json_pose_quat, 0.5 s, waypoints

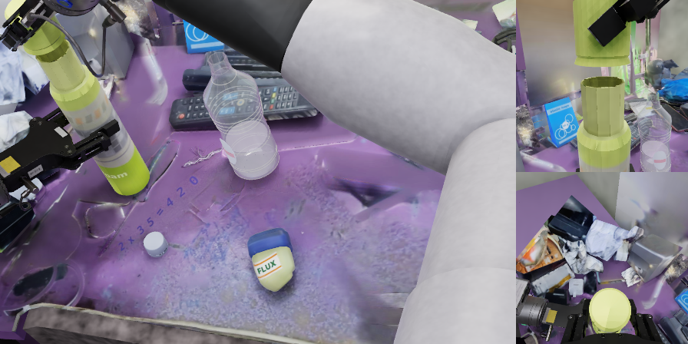R 506 181 309, 39 67 -63, 87 -50 0, 45. L 509 182 141, 78 -61 -17, -62 -79 0, 55. Camera 6 -207 731, 56 22 -79, 12 -97 -19
{"right": {"position": [0.506, 0.181, 0.309], "rotation": [0.213, -0.782, -0.453, -0.371], "gripper": 0.045}, "left": {"position": [0.509, 0.182, 0.141], "rotation": [0.209, 0.722, -0.251, 0.610], "gripper": 0.055}}

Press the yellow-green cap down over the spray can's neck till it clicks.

{"right": {"position": [0.505, 0.178, 0.288], "rotation": [0.212, -0.785, -0.453, -0.366], "gripper": 0.000}, "left": {"rotation": [0.209, 0.723, -0.251, 0.609], "gripper": 0.015}}
